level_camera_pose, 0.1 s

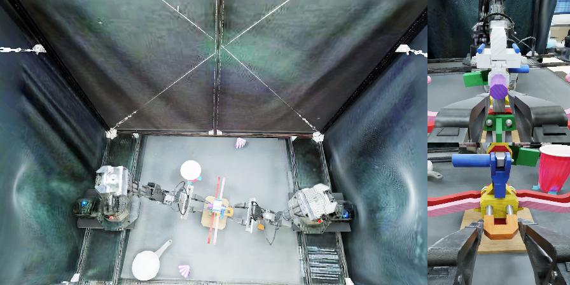R 95 1158 199, -97 19 18, 18 0 98, 39. L -9 1106 218, 99 2 -17, -17 0 -99, 19. Camera 1240, 1 90 44, 100 -1 0
R524789300403519518518500598039 L498776304599502483483500401019

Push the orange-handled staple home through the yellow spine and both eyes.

R524789300404520518518501598000 L498776304599502483483500401008
